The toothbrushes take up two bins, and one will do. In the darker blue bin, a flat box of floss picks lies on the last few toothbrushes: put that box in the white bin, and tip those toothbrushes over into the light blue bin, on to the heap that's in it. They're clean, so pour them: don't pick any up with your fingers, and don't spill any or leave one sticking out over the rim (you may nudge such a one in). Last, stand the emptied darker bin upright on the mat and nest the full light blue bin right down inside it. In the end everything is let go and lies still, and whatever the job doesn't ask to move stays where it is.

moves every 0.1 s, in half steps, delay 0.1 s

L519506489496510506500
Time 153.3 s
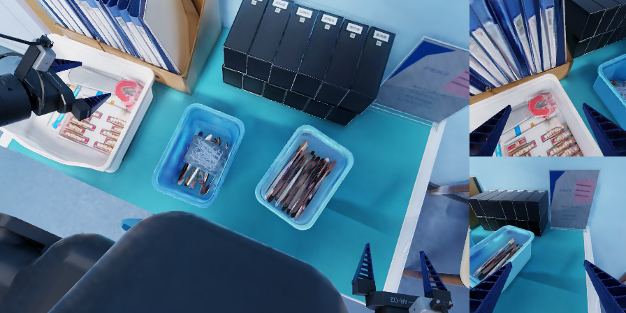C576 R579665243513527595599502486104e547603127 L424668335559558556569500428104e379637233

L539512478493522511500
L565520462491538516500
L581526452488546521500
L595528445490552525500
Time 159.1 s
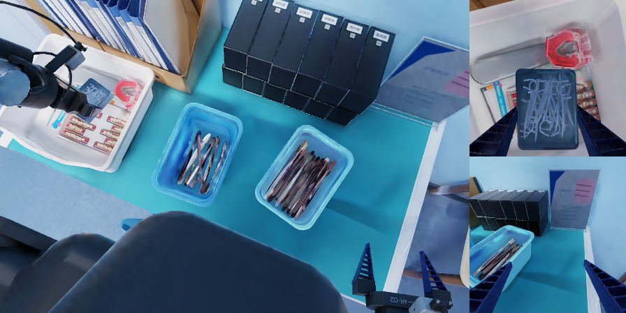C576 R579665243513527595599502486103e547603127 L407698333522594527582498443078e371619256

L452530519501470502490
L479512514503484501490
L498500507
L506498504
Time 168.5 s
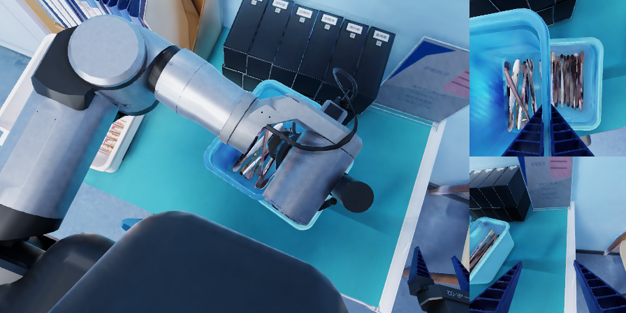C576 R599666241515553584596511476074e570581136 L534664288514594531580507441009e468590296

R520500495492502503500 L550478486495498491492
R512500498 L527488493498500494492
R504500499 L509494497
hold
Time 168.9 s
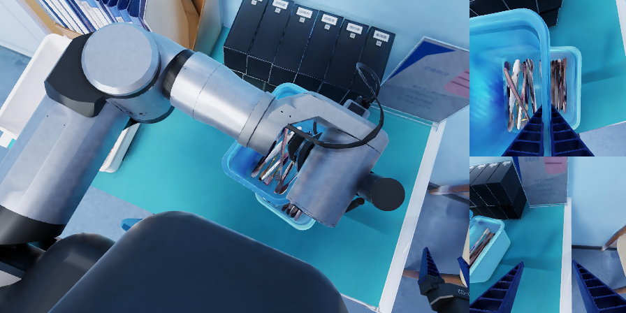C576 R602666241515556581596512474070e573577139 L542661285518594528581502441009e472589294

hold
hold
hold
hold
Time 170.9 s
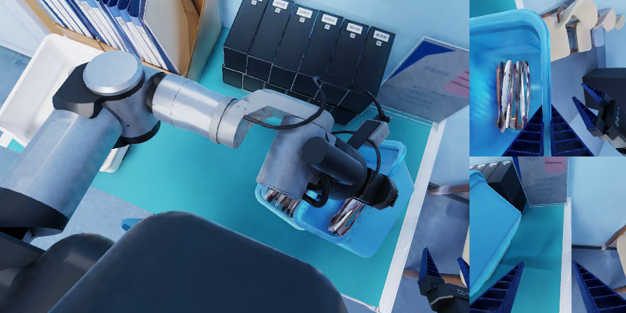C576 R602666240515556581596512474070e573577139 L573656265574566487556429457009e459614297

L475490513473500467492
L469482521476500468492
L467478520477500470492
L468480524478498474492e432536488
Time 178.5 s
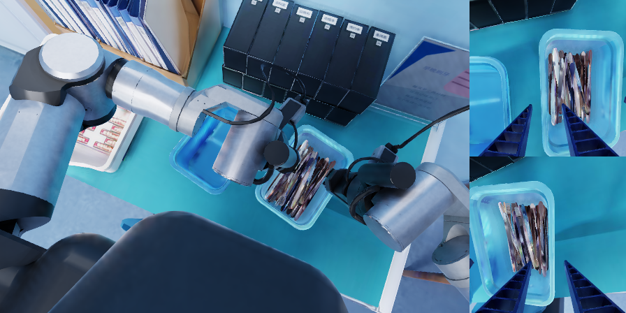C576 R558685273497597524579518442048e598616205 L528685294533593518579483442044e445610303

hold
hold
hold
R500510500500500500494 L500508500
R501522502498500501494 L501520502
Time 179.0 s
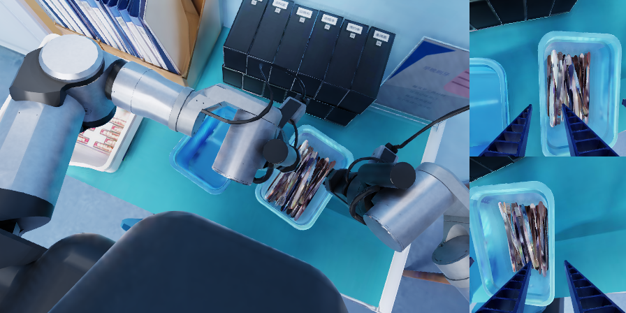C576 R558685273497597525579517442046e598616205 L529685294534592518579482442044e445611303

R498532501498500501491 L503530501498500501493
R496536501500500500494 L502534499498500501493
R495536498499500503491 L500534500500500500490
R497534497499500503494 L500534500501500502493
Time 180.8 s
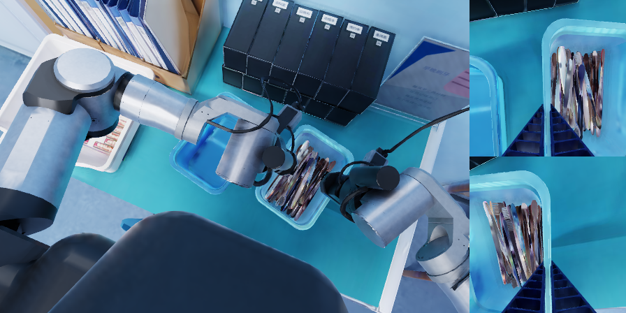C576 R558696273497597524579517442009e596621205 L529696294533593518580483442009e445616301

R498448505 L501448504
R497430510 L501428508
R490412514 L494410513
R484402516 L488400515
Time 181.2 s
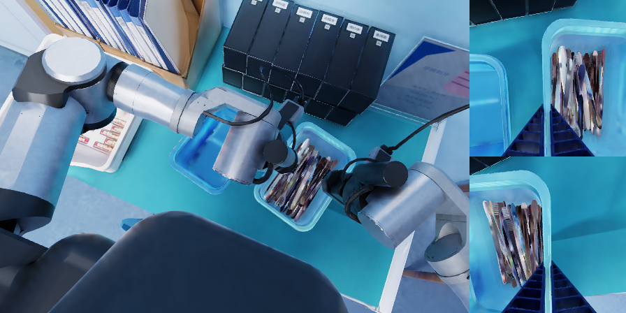C576 R556686272496597523579516441009e597618207 L527686294532593517580483442009e444611303

R471402525 L474402522e462464511
R457410528 L461408527e448470510
R436432535e482462581 L439430532
R424448542e473460590 L427446539
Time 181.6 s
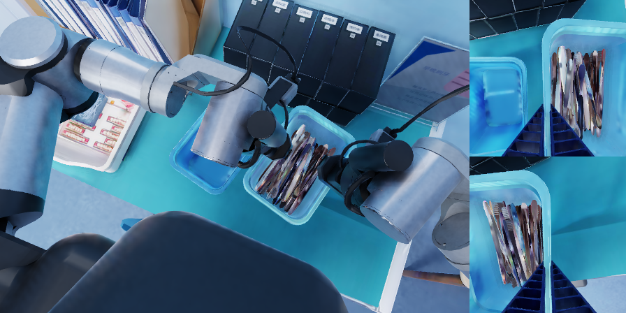C576 R549668276497597523579517441009e595613218 L519668298532593518580483442009e435603305

R410470545 L413468541
R404482547 L405482544
R400494546e436480588 L401492544
R400496548e431468582 L401496545e392492464
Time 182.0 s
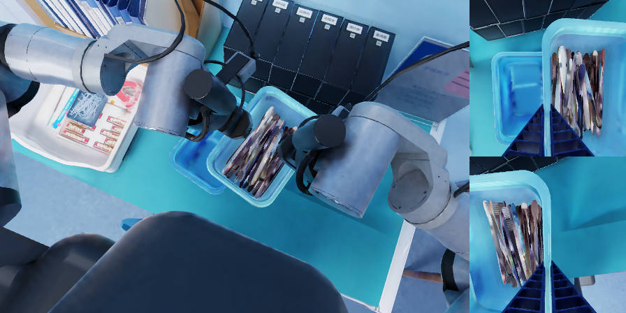C576 R529663284497597524579517441009e586609237 L500663306532593518580483442009e415597303

R412498544 L413496541e408494461
R420498539 L423498536
R439496532 L440496530
R452496526e464466530 L453496523
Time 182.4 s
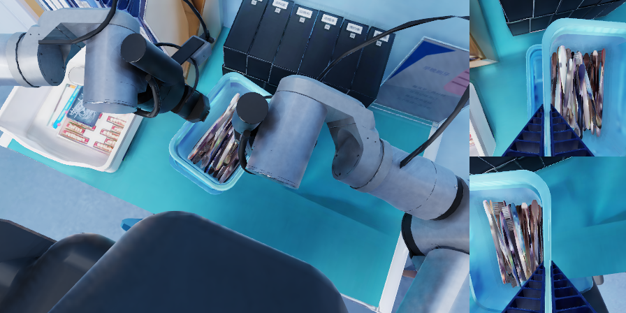C576 R511663292497597524580517442009e573605250 L482663314533593518580483442009e397595296

R476496517e484468516 L477496514
R495496510 L496494508
R500496506 L503494503
R500496506 L503494503
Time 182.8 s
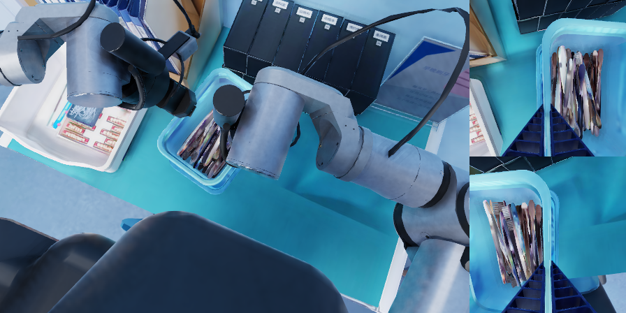C576 R507663294497597524580517442009e569602254 L477663316533593518580483442009e392592293

R500496506 L503494503
R499496504 L503494503
R499496503 L503496501
L503496501
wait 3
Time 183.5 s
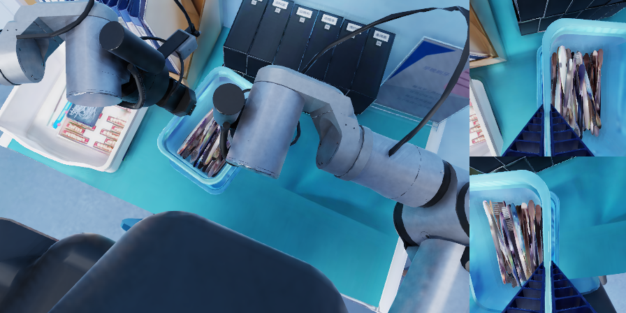C576 R507663295497597524580517442009e569602254 L477663316533593518580483442009e392592293

hold
R500512500 L502512499
R500524500 L502524499
R501542496 L503542497
R501552496 L503552497
R498564494e504522492 L500564494
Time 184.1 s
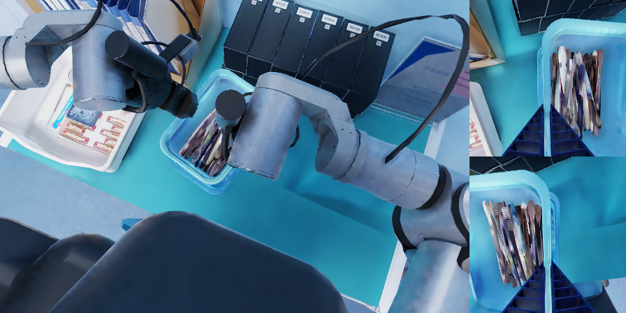C576 R507669295497597525579517441009e569605253 L478668317533592519580483442009e392595293

R498570494e502526493 L501570496
R500568494 L502568495
R498564494 L500564494
R498554494 L500556494
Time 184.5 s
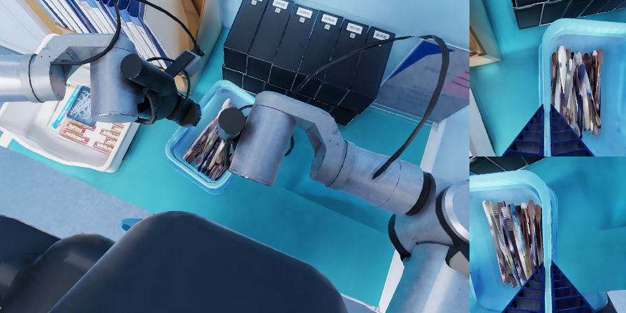C576 R507682295497597525579517442009e569610251 L478681317533592519580483442009e393602293

R498548494 L500550494e504540494
R499536496 L501538496e502534495
R499528496 L501528496
R497518499 L501518497
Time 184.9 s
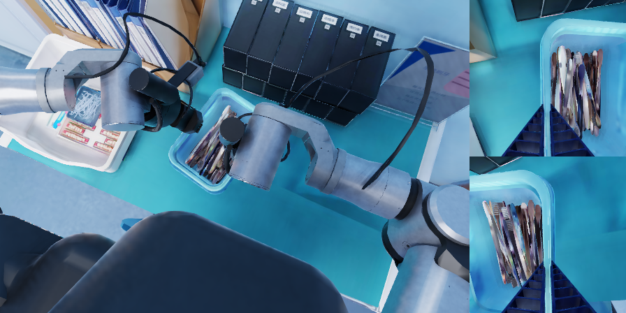C576 R507690295497597524579517442009e568615250 L478690316533592519580483442009e394608292

R496514495 L501516496
R499510496498500501528 L501510496498502501528
R499506496498500501528 L501508496498502501528
R501504496498500501520 L497506499500500500521
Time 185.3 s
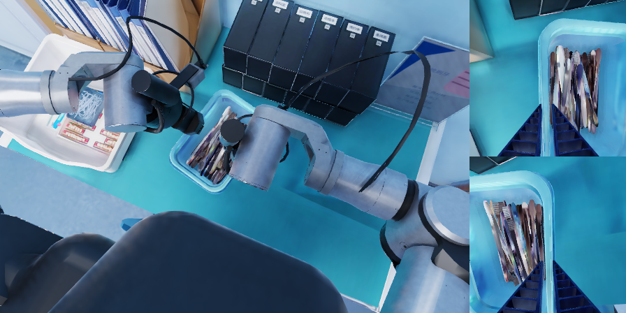C576 R507692295497597525579518442024e568616250 L479692316534592518579482442024e394609292

R500504494 L494506500
R502504493 L491506499
R502504495 L491506499
R502504495 L493506498
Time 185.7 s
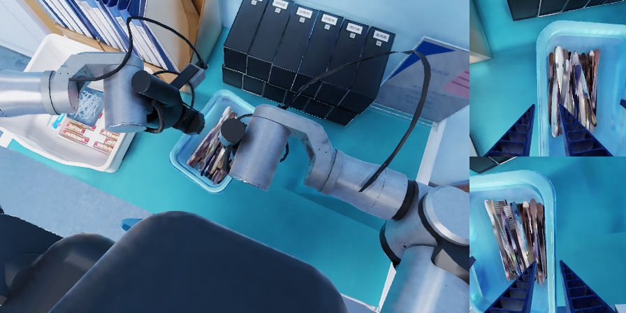C576 R506692295496597524579518442035e568616250 L479692316534592518579482442036e394609292

R502504495 L496504499
R502504495
R501502497
hold
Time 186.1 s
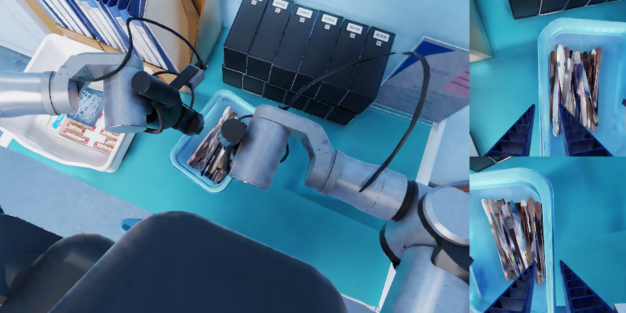C576 R507693295496597524579517441035e568616250 L478692316534592518579482442036e394609292

hold
R500490500 L498488501
R500480500 L498476501
R504468499502500499506 L496462508500500500506
R509462497502500499506 L489458512500500500506
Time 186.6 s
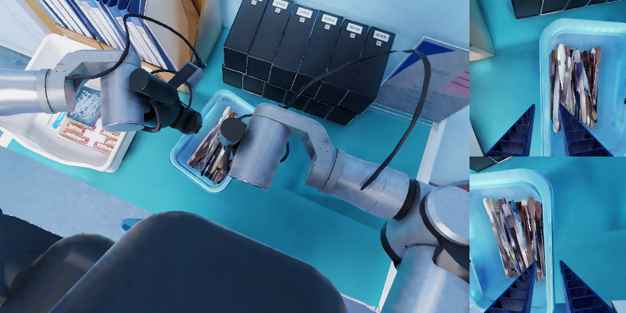C576 R507690294497597523579517441036e569615250 L477690316533593518580483442037e393607292

R516452490501498502510 L475450526502500499511
R521446488501500502508 L466446529502500499508
R521450488502500499511 L462450537502500499511
R519456487502500499507 L462458537501500497508
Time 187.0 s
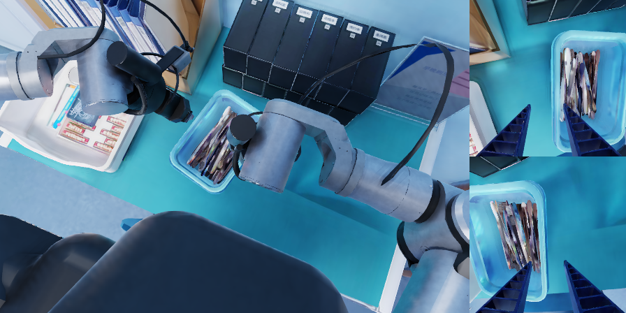C576 R511681292496597523579517441049e573610249 L471680320533593517580483442050e389599290

R521464486502500499509 L465466534501500497509
R521468486503500501506 L469474528502500499506
R512482492 L484486516
R504494499 L498494507
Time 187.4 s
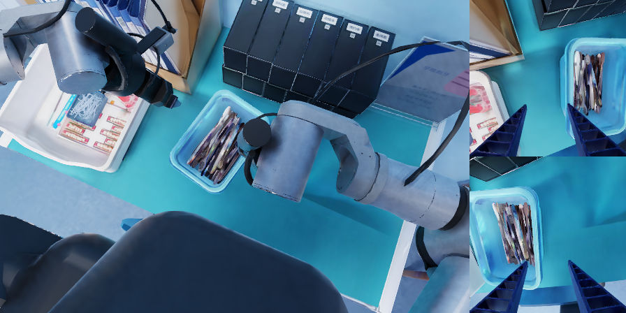C576 R515674289496597524579517442059e577606247 L464674326533593518579483441060e385593288

hold
hold
hold
hold
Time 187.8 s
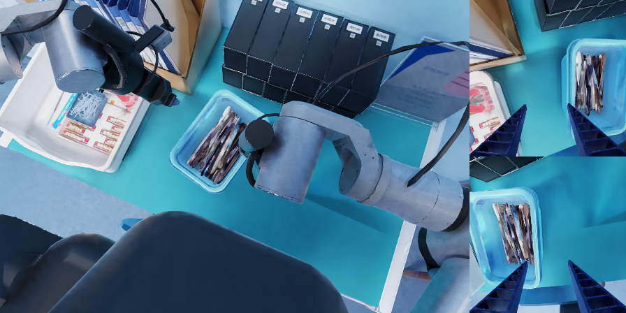C576 R515674289496597524579518442059e578606246 L464674326533593518579483442060e385593287

hold
hold
hold
hold
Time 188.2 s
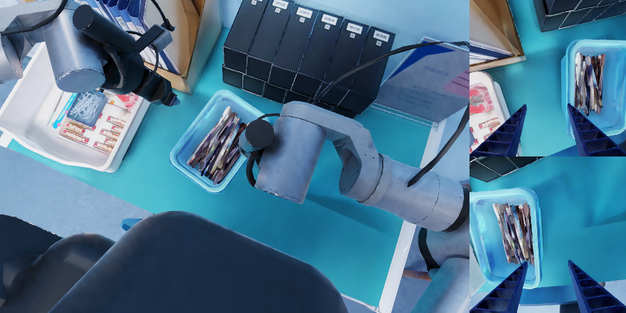C576 R515674289496597524579518442059e578606246 L464674326533593518579483442060e385593287

hold
hold
hold
hold
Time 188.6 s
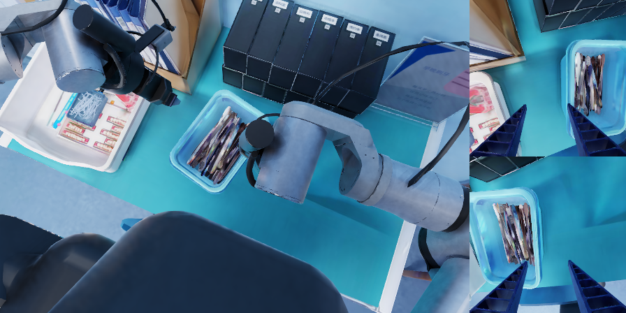C576 R515674289496597524579518442059e578606246 L464674326533593518579483442060e385593287

done
